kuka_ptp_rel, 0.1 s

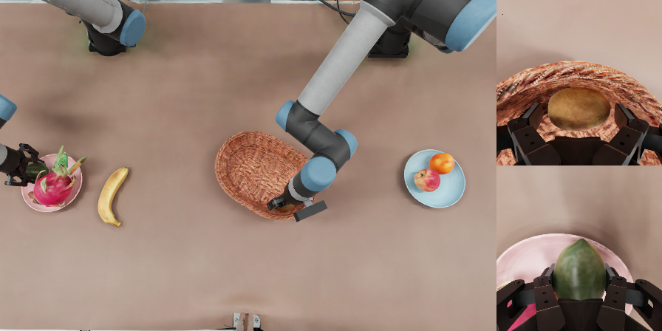R joints -213 -64 109 -132 -82 64, 551 -682 41, 3 16 -99, -99 13 0, 50. L joints -220 -47 86 -140 -95 -66, 635 137 45, 8 -19 -98, 41 -89 21, 85. Camera 824 33 1084, -29 -1 -96, -3 100 -1

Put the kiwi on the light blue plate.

R: GRIP(16.5)
L: PTP_REL {A1 0.01, A2 0.01, A3 -0.05, A4 0.04, A5 0.00, A6 0.00}
L: GRIP(80.7)
